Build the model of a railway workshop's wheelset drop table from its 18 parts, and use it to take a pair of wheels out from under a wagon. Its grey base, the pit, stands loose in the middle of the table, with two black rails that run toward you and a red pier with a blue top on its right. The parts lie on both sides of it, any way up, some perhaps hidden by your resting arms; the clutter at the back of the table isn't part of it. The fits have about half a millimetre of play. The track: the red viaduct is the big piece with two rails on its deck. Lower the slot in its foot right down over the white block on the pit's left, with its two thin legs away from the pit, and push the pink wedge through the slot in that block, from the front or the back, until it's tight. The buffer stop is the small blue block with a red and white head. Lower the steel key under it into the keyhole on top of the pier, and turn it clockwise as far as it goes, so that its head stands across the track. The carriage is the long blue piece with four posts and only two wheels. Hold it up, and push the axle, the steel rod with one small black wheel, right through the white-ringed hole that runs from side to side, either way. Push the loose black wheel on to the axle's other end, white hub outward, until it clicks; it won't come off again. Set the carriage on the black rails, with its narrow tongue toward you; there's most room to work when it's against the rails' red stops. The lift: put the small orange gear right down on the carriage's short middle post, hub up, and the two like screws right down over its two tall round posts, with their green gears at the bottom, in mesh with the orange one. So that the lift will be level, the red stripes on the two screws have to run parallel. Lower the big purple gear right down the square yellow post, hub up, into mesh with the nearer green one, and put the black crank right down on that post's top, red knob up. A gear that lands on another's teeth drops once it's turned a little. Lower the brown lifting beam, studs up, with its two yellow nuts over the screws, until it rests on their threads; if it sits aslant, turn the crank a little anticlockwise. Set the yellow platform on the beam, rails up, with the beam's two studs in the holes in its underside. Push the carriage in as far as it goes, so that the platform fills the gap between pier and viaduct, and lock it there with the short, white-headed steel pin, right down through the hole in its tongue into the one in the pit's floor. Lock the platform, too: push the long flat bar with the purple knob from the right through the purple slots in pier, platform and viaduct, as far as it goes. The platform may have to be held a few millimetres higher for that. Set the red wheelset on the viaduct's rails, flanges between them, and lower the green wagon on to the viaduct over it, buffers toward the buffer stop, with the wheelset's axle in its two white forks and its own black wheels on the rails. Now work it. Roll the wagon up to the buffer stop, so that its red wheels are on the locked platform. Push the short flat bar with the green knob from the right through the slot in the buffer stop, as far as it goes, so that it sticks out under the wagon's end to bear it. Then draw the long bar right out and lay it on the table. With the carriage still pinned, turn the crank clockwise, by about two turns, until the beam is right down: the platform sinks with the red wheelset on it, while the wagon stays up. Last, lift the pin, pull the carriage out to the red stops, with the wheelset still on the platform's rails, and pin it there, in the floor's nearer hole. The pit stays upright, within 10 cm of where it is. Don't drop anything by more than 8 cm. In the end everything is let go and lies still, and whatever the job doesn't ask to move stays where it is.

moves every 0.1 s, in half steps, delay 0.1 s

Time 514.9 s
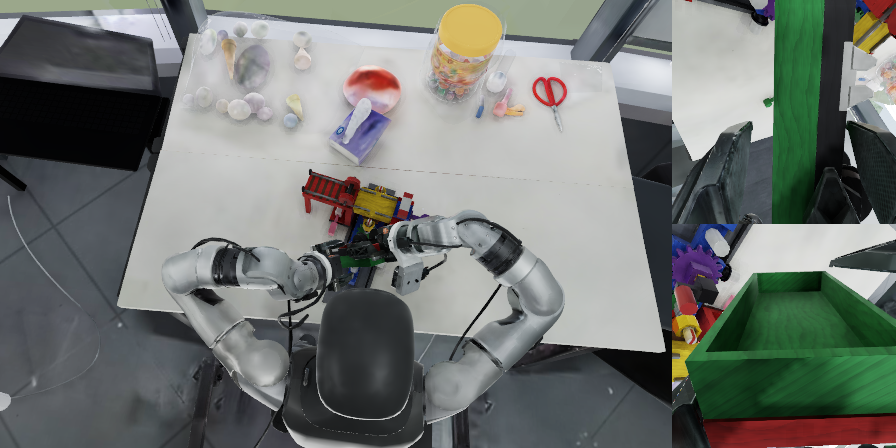C566 R516697323442580518422453460070e578663291 L511700321553573542480463591052e446669301

L500496504
L500496502
hold
hold
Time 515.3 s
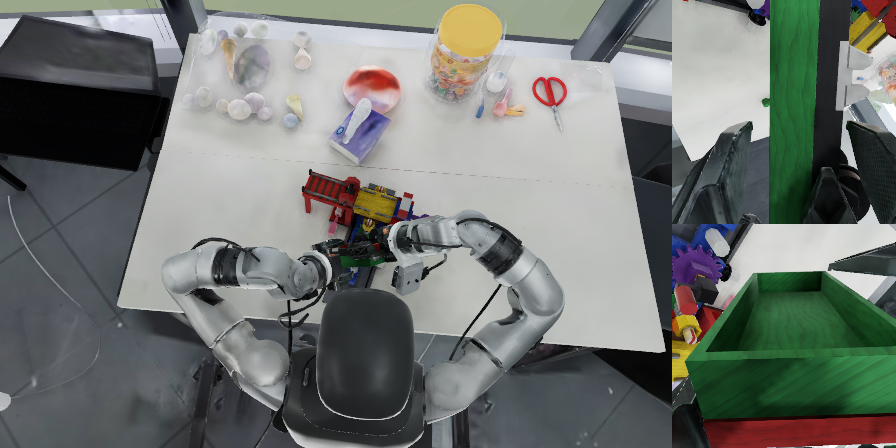C566 R516697323442580518422453460070e578663291 L511699321553573543480462590052e446669301

L500498500502500500470
L500498500502500500470
L500500500500500500482
L500500500500500500487
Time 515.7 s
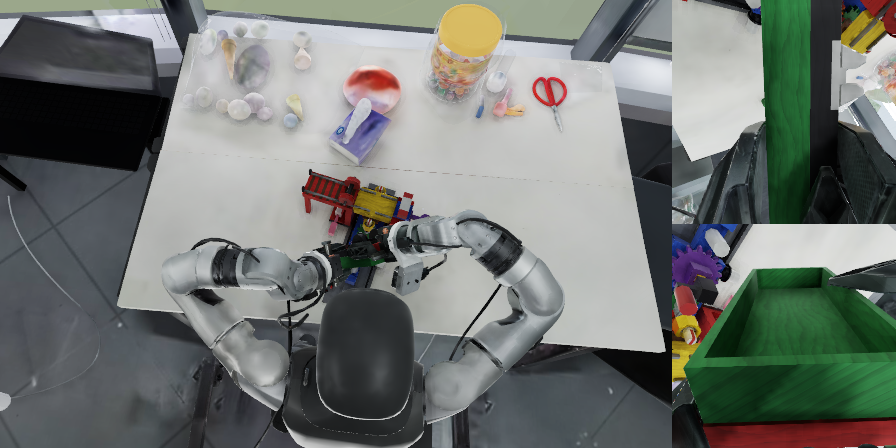C566 R516697323442580518422453460070e578663291 L511699321553573543480462590036e446668301

L500500500500500500487
L500500500500500500487
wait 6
R500500502500500500517
R500500502500500500517
